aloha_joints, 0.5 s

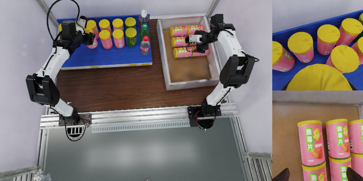R joints -4 102 86 -57 -24 -90, 397 -360 148, 29 39 -88, 96 -7 29, 84. L joints -12 95 78 -20 9 5, 467 271 221, 73 -32 -60, -38 -92 2, 68. Camera -181 21 1031, 32 -1 -95, -6 -100 -1
[-0.218, 1.657, 1.353, -0.354, 0.157, 0.088, 0.73, -0.073, 1.788, 1.504, -1.002, -0.425, -1.571, 0.91]

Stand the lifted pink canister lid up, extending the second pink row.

[-0.207, 1.738, 1.273, -0.148, 0.107, 0.076, 0.62, -0.091, 1.861, 1.464, -0.986, -0.377, -1.685, 0.90]
